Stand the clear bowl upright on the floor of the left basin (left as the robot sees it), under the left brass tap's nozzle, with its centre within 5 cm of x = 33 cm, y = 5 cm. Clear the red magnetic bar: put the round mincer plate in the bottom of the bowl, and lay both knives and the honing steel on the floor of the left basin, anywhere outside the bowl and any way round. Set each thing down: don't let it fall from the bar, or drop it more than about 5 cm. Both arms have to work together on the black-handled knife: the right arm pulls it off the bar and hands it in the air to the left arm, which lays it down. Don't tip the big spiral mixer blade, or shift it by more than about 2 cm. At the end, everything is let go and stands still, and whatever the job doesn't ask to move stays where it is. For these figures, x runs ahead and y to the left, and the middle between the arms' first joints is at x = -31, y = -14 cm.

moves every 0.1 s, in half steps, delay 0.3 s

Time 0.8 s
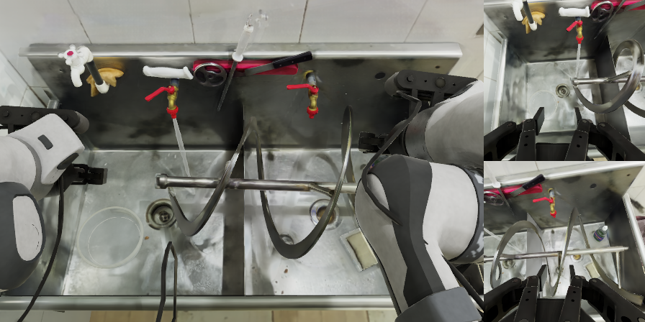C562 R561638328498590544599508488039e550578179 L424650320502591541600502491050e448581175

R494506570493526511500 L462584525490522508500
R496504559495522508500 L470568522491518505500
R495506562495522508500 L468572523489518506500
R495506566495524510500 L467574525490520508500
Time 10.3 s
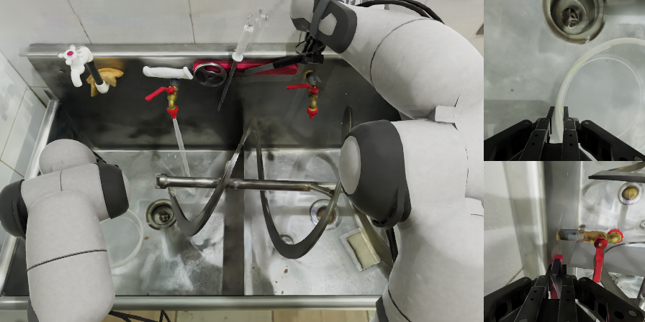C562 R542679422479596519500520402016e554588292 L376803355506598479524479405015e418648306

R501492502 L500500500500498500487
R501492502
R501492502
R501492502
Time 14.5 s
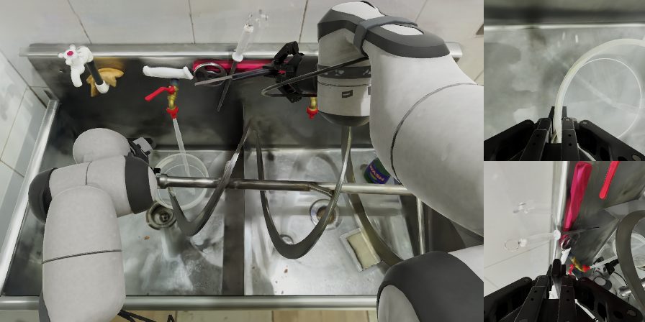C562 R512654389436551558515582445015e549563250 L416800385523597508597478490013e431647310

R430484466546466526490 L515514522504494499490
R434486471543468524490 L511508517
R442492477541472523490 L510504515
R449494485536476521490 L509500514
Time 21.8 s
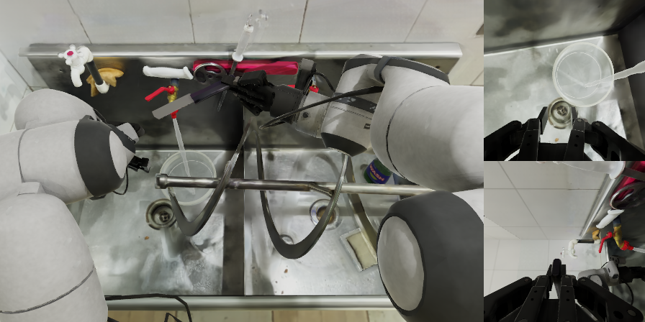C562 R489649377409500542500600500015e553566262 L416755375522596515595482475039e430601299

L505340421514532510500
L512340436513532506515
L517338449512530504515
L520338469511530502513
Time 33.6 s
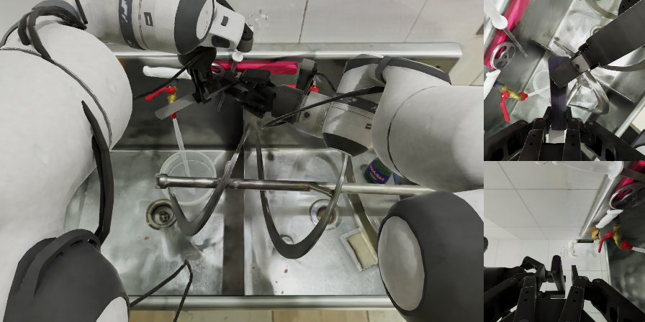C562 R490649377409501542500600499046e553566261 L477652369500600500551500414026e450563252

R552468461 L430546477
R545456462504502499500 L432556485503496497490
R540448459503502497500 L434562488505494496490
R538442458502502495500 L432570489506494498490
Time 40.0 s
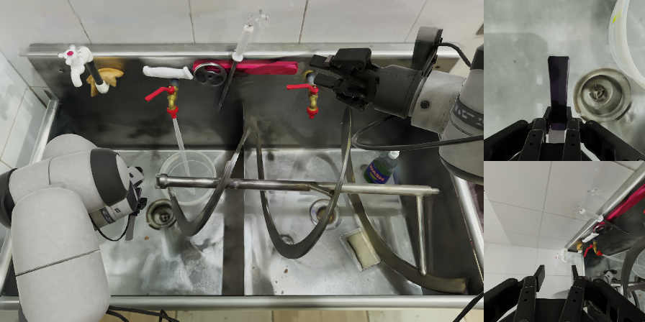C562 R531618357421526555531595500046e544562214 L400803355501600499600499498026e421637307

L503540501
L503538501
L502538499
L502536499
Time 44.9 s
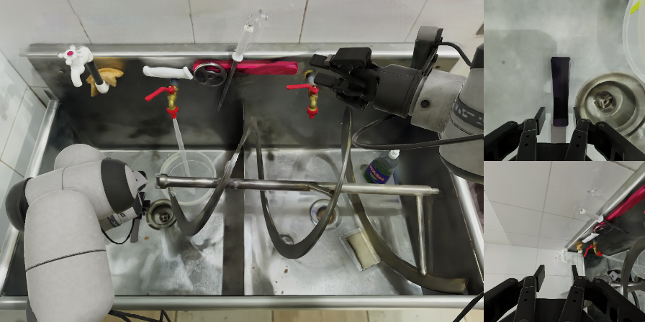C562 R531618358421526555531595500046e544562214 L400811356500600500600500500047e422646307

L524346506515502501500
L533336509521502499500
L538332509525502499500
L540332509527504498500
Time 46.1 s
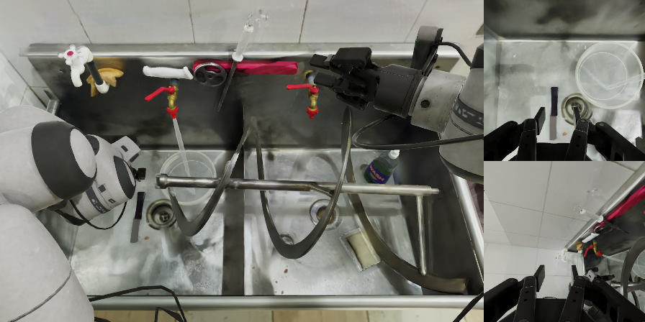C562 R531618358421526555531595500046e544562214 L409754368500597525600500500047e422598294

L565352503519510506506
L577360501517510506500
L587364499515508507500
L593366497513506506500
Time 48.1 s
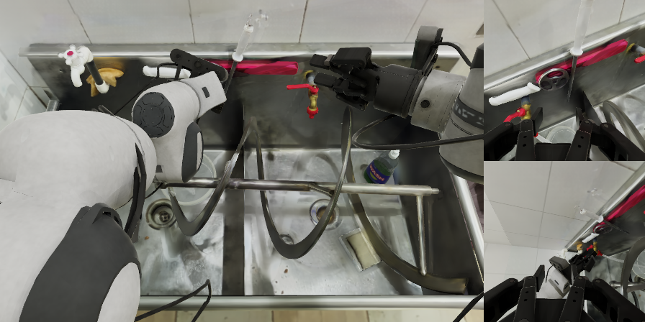C562 R531618358421526555531595500046e544562214 L475671390513569571591520464055e452566259

L548472572523508498500
L542478566520504497500
L535480559518504496500
L534478556518504496500
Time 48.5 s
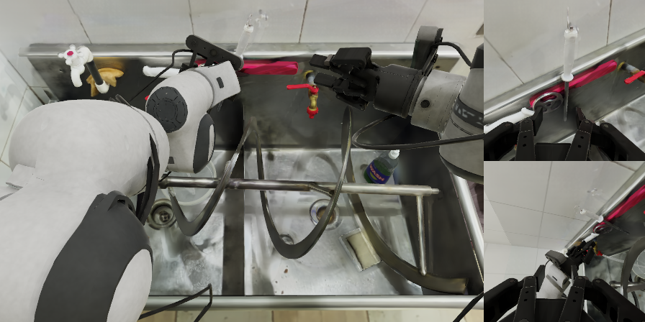C562 R531618358421526555531595500046e544562214 L486664399518561577589523461055e453568263

L530480551516502496500
L524482547515502494500
L520484542513500495500
L519486540513500495500
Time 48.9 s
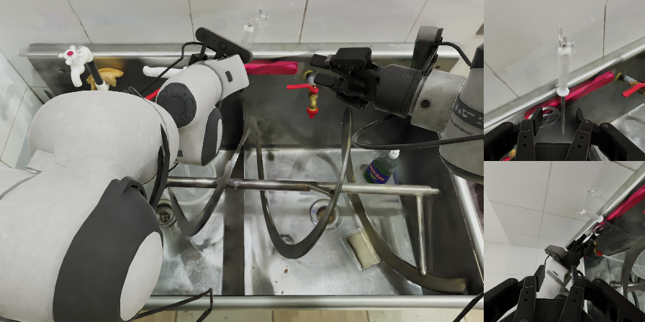C562 R531618358421526555531595500046e544562214 L491662404521557579588524460055e454570267

L516486537513500495500
L516486537513500495500
L517488534513500495500
L514490531511500496500
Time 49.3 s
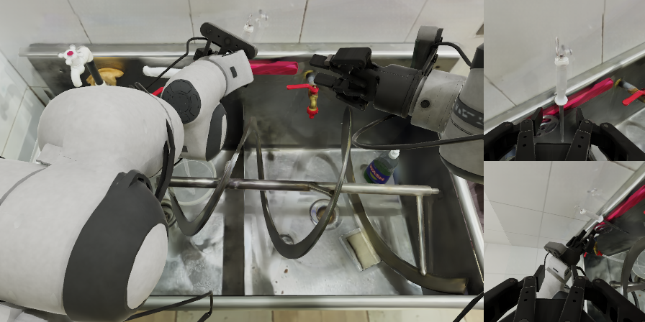C562 R531618358421526555531595500046e544562214 L493661406522555580588524460055e455571269

L510492526509500496500
L505492524509498496500
L502492523509498496500
L501492521509498496500
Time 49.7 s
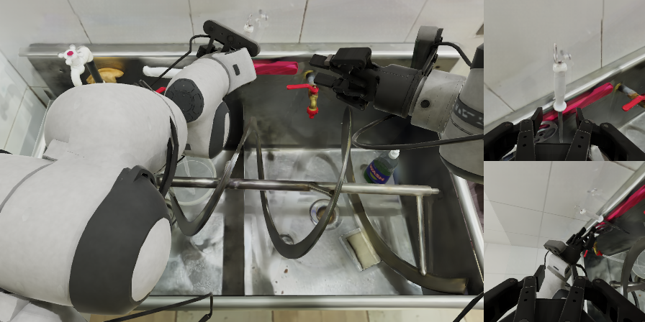C562 R531618358421526555531595500046e544562214 L495660408523554581588524459055e455572271

L501494519507498497500
L502498516506498498500
L500500513
L501498508
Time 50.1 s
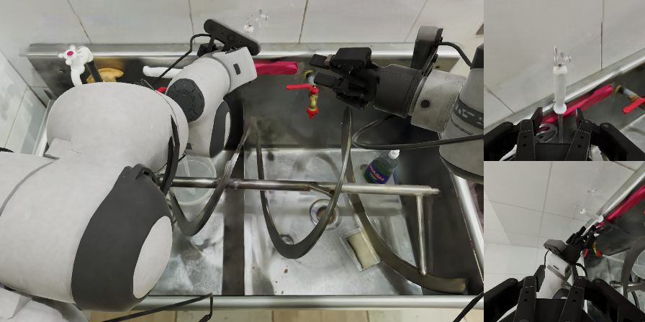C562 R531618358421526555531595500046e544562214 L495659409523552582588524460055e456572271

hold
hold
L497498497
L499500496
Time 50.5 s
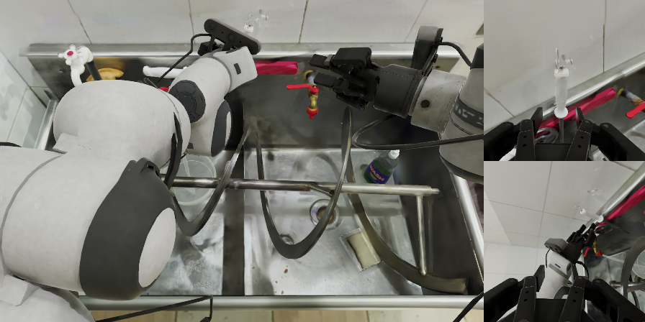C562 R531618358421526555531595500046e544562214 L496659411523550583589524461055e456573273

L499500496
L499500496
L499500496
L497500497
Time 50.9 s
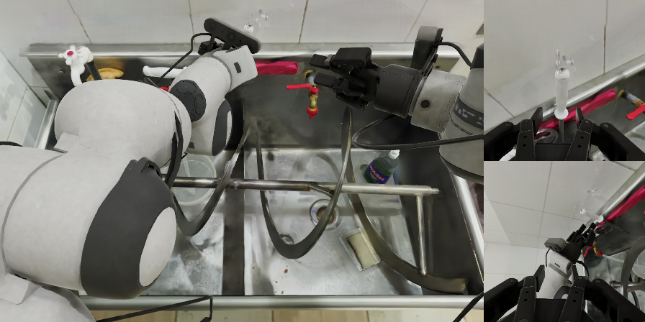C562 R531618358421526555531595500046e544562214 L496659411523550583589524461055e456574274

L499500496
L499500496
L499500496
L499500496
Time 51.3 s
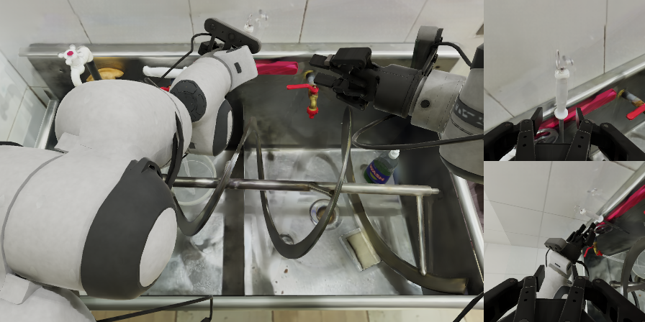C562 R531618358421526555531595500046e544562214 L496659411523550583589524461055e456574274

L499500496
L499500496
L499500496
L499500496
L499500496
L501502502
L501504508
L505514524
L508522540
L508522540
L513528551
L513530553
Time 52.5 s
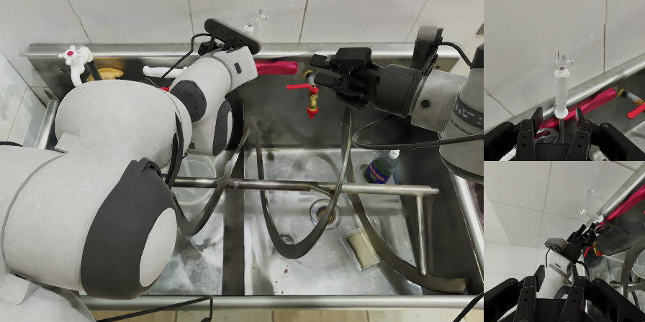C562 R531618358421526555531595500046e544562214 L496659411523550583589524461055e456574274

L514530555
L511528553
L510526550
L509524546
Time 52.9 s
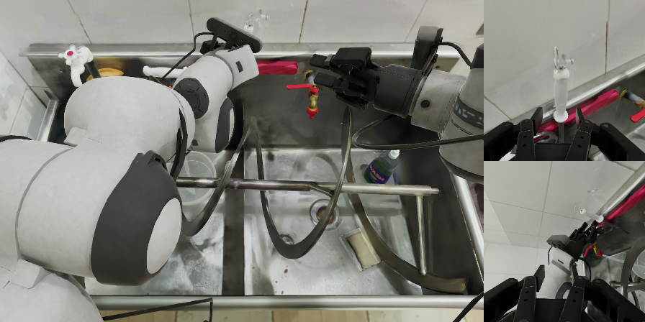C562 R531618358421526555531595500046e544562214 L497662415523550583589524461055e457576277

L507522542
L507520540
L505520537
L504518535
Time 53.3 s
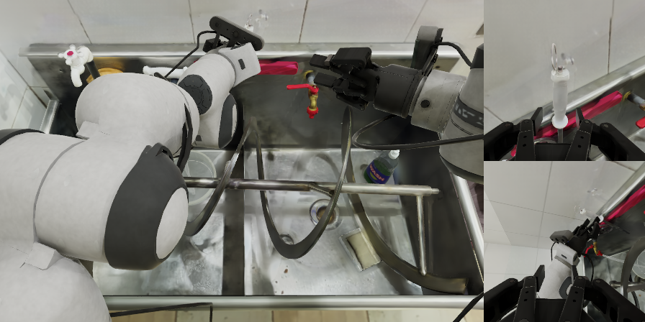C562 R531618358421526555531595500046e544562214 L498664419523550583589524461055e458579280

L505516530
L503514526
L502514523
L501512521
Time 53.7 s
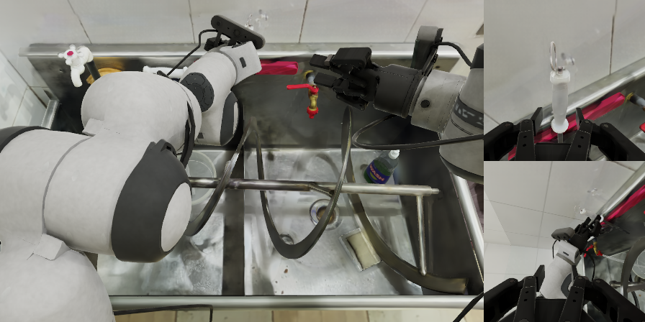C562 R531618358421526555531595500046e544562214 L498665421523550583589524461055e458580282

L501512521500500500460
L501512521500500500460
L501512519500500500460
L501510515500500500460
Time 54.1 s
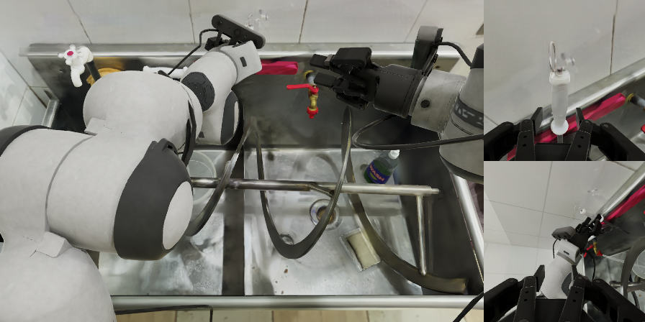C562 R531618358421526555531595500046e544562214 L499665421523550584589524461053e458581283

L501504508500500500468
L496502508500500500472
L498502507500500500472
L498502507500500500472
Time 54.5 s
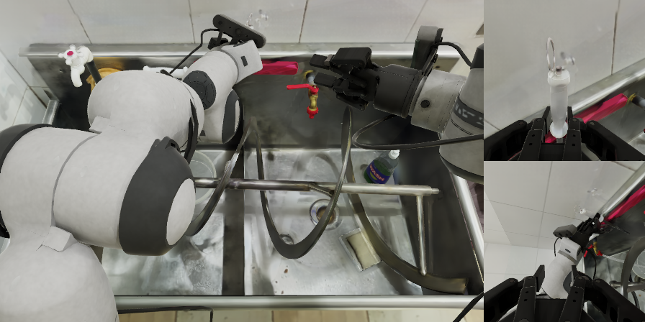C562 R531618358421526555531595500046e544562214 L499666423523550583589524461028e459582284

L498502507
L498502507
L498502507
L496502508
L498502507
L498502507
L498502507
L498502507
L498502507
L496502508
L498502507
L498502507
L497502503
L495500498
L492498484
L489494472
L476482453496498500490
L465472436492496501490
L444448419480492499490
L421424404471486498490
L399396395463482497490
L420404411473486495490
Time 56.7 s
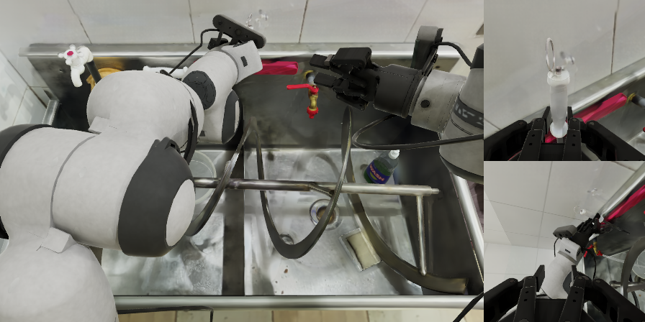C562 R531618358421526555531595500046e544562214 L498666422523551583589524461028e458580282

L423400407470484494490
L427424412473484495490
L419440415473482497490
L421448421478484500490
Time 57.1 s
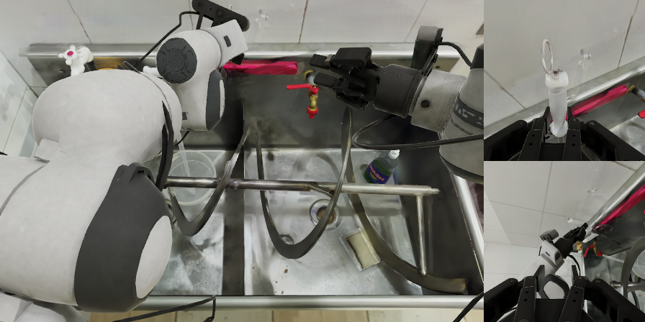C562 R531618358421526555531595500046e544562214 L487656414517564575591518463028e455571269

L416462423484484502490
L414472425486486503490
L412480426487486505490
L408484426489486506490
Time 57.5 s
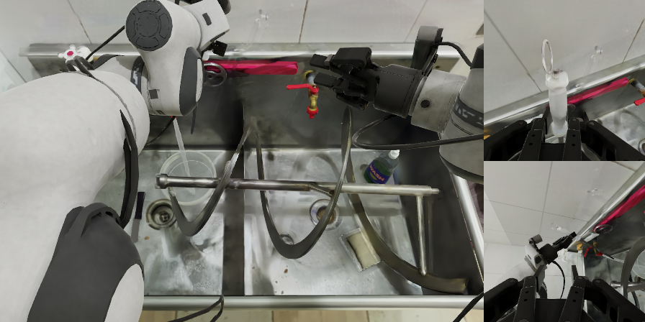C562 R531618358421526555531595500046e544562214 L476648407513573567594514468028e452565257

L404484427490486508490
L402484426493486509490
L430486439496490506490
L432492438496490506490
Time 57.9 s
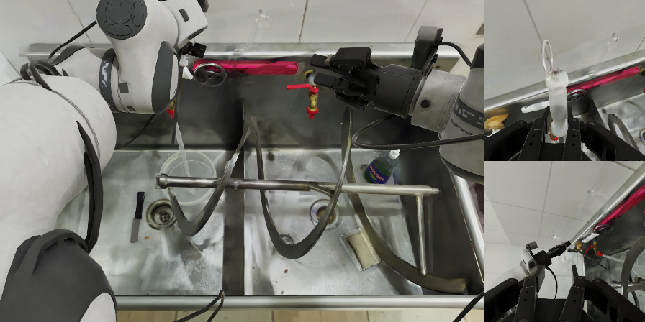C562 R531618358421526555531595500046e544562214 L463646400507578562595514472028e448563250

L431498434494490507490
L423502433492488507490
L420514428491488505490
L423524424493488503490
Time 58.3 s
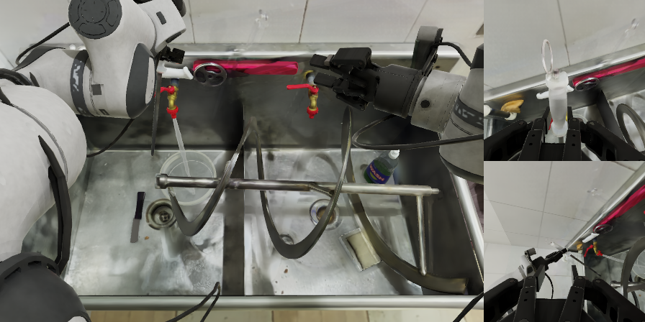C562 R531618358421526555531595500046e544562214 L452646394501581559596516476028e445561244

L429532424493490503490
L437544423492492501490
L442550426492494501490
L445554427491496499490
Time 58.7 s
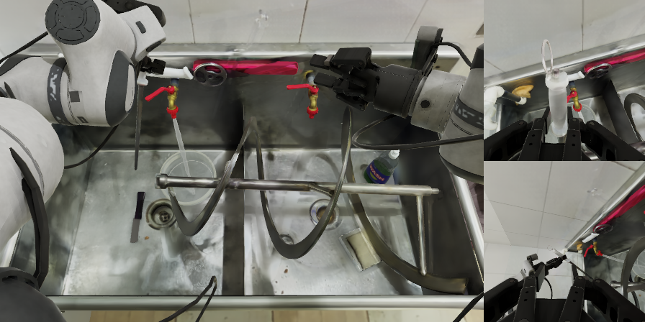C562 R531618358421526555531595500046e544562214 L440650388497584555597516480028e444561241

L460536440494498500490
L462536444495498498490
L464538443495498498490
L457546437494496496490
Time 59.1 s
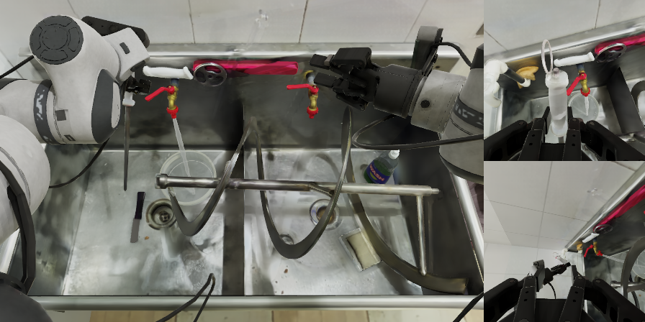C562 R531618358421526555531595500046e544562214 L431660380495587549597515484028e442561240

L466534449
L463538448497496497490
L461542448497496497490
L456552444496496495490
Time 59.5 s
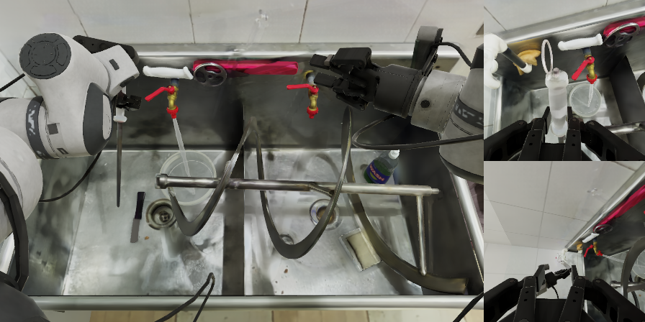C562 R531618358421526555531595500046e544562214 L425667373495590544598513485028e441561239

L464540456
L461544459499498498490
L459548460497496499490
L453558456497496497490
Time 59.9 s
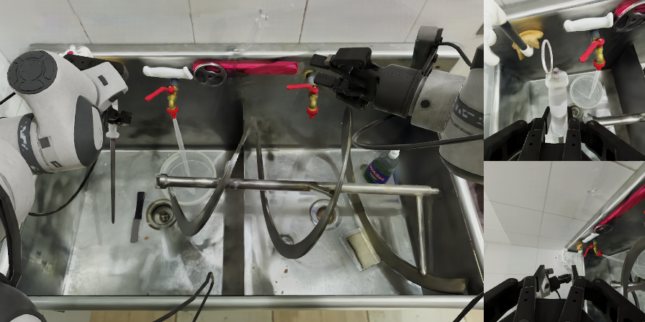C562 R531618358421526555531595500046e544562214 L419675367496592539599510487028e440561240

L463544465
L461552470498496501490
L462558472496496501490
L458568473496494500490
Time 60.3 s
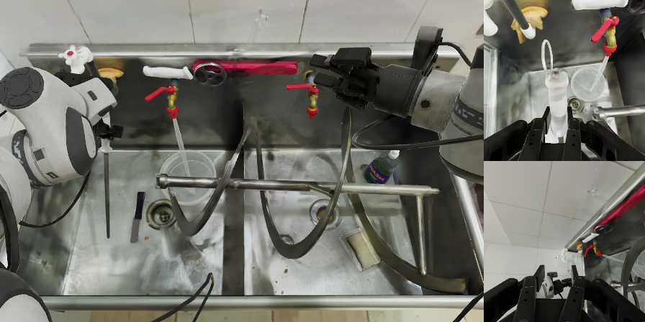C562 R531618358421526555531595500046e544562214 L413682361497594534599508488028e440561242

L454580479494494500490
L453586488493494503490
L454590498491496505490
L463562505495498504490
